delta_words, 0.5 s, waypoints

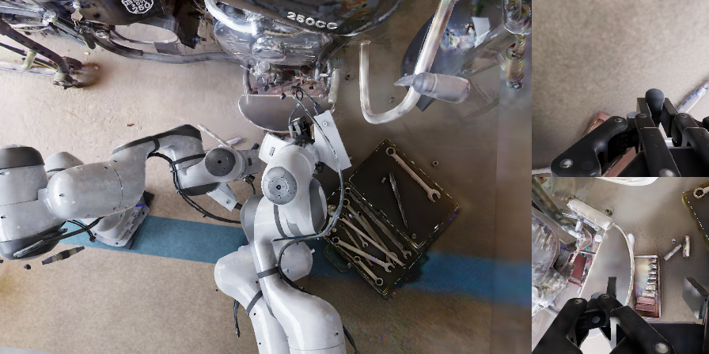R 125 1067 251, 29 83 47, 39 34 -85, 70. L -86 1322 206, 6 99 10, -81 -1 59, 19. Camera 1447, 0 99 14, 100 0 0

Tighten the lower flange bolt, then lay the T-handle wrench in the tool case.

R left 51 up 8 away 27 tipnear 1 ccw 15 tipright 15 close 11 L left 66 up 91 away 51 tipaway 2 cw 21 tipright 2 close 19
